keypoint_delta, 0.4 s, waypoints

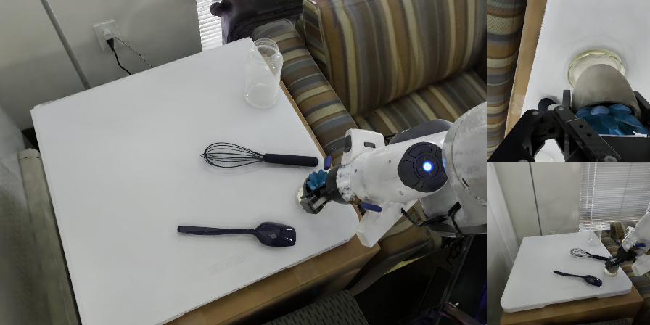R 153 824 378, -26 91 31, -75 1 -66, 62. Camera 875, 0 88 48, 100 0 0

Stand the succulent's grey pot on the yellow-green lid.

R500516505467501473527500526
